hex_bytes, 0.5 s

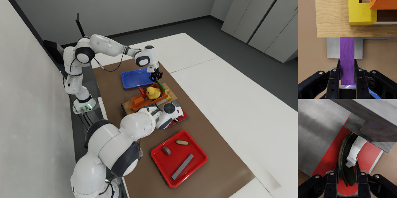R 183 923 496, 18 94 29, 85 0 -53, 31. L 81 818 832, 23 97 -11, -89 16 -43, 25. Camera 951, 0 79 61, 100 0 0

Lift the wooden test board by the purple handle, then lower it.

7FC8027F68008087FE67B7E97F68737BA8107EFFEE
